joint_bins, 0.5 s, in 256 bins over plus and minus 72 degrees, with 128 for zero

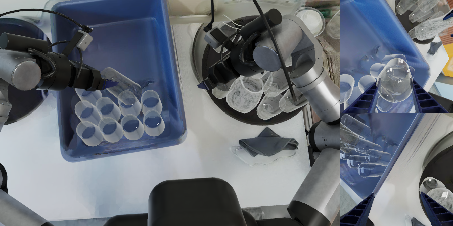R joints -75 -57 35 -86 -98 92 -80, 436 -119 243, 8 48 -87, 59 -73 -35, 82. L joints -66 71 -38 -86 115 77 89, 444 154 257, 14 -64 -75, -52 -69 50, 52. Camera 120 12 1269, 21 -1 -98, -7 -100 0

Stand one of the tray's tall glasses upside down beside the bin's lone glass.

102 155 169 174 148 140 104 196 110 121 116 122 90 137 127 27
